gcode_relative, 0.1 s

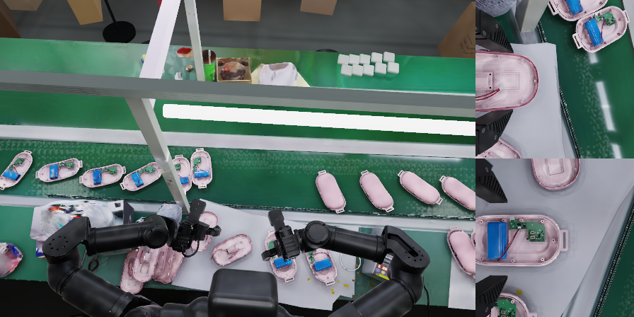R 261 -157 46, 0 0 -100, 35 -94 0, 108. L 358 150 52, 39 -13 -91, -31 -95 0, 88. Camera 42 6 1247, 47 3 -88, 7 -100 1

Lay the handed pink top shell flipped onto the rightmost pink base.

T2 G91 G1 X0.0 Y0.0 Z0.0 A0.0 B0.0 C0.0 S70.4
